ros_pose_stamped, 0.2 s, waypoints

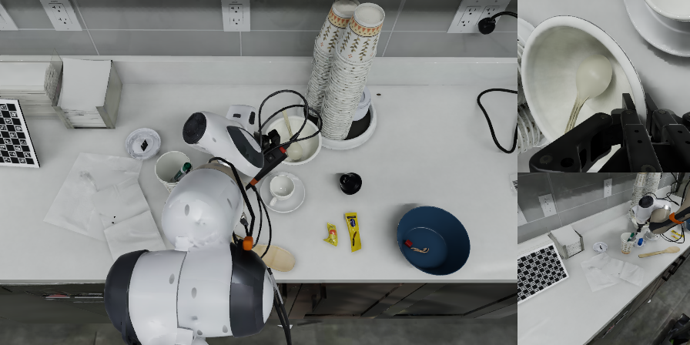R 712 -122 36, 29 -52 -80, -38 71 -60, 12. Camera 122 -73 1075, 46 -1 -89, 0 -100 1
pose: {position: {x: 0.7120, y: -0.1222, z: 0.0364}, orientation: {x: -0.232, y: 0.921, z: -0.303, w: 0.081}}
gripper: {position: 0.0120}

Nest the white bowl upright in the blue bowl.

pose: {position: {x: 0.7094, y: -0.1229, z: 0.0660}, orientation: {x: -0.233, y: 0.921, z: -0.302, w: 0.077}}
gripper: {position: 0.0125}
